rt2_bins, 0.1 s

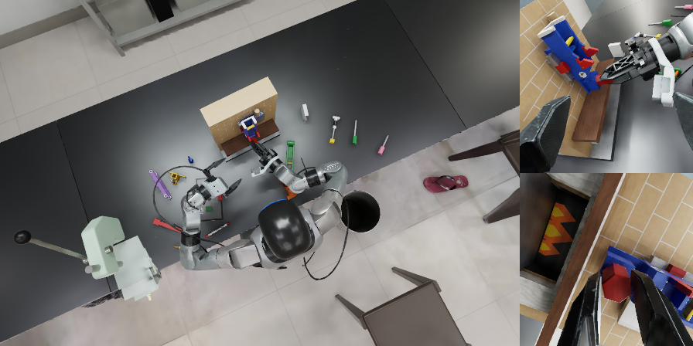R 348 -49 117, 94 32 -11, -3 42 91, 22. L 270 69 197, 32 -92 -21, -89 -21 -41, 81. Camera 17 69 1189, 20 -8 -98, -41 -91 -1

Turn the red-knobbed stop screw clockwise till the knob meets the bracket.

0 128 128 128 128 128 128 201 128 128 128 128 128 128 1
